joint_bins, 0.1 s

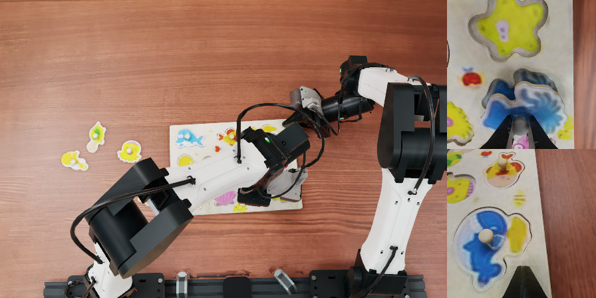R joints -3 132 81 -50 -56 -98, 372 -133 21, -6 83 -55, 100 2 -8, 0. L joints -55 114 76 -51 1 45, 209 -43 39, 0 -2 -100, -99 16 0, 10. Camera 12 19 880, 33 0 -94, -2 -100 -1

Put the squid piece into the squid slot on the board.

128 128 128 128 128 128 0 128 128 128 128 128 128 0
